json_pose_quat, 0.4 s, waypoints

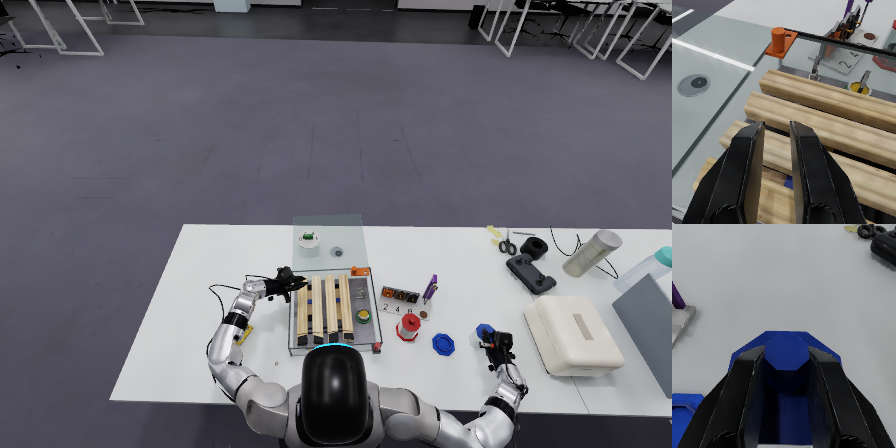R 219 -480 123, 91 -15 -39, -15 -99 1, 18. L 383 87 162, 37 -85 -38, -91 -41 1, 13. Camera -108 13 1027, 65 -3 -76, -3 -100 2
{"right": {"position": [0.219, -0.480, 0.123], "rotation": [0.046, 0.831, -0.062, 0.551], "gripper": 0.018}, "left": {"position": [0.383, 0.087, 0.162], "rotation": [0.306, 0.699, -0.450, 0.464], "gripper": 0.013}}

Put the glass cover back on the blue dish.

{"right": {"position": [0.225, -0.410, 0.130], "rotation": [0.044, 0.820, -0.066, 0.567], "gripper": 0.000}, "left": {"rotation": [0.306, 0.699, -0.449, 0.464], "gripper": 0.012}}
